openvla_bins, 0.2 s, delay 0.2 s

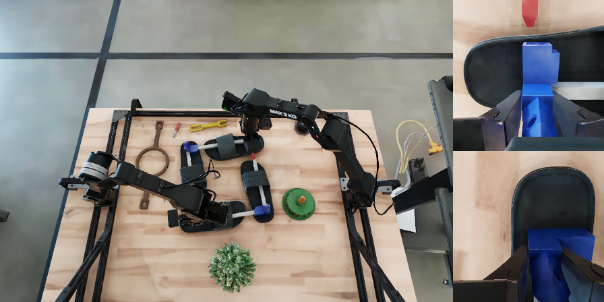R 83 -52 1126, 0 42 91, 18 89 -42, 22. L -96 237 986, -1 44 90, 99 -15 8, 22. Camera 1054, 0 -43 -90

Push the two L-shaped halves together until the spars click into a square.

129 129 127 128 128 128 0 126 127 128 127 127 128 0
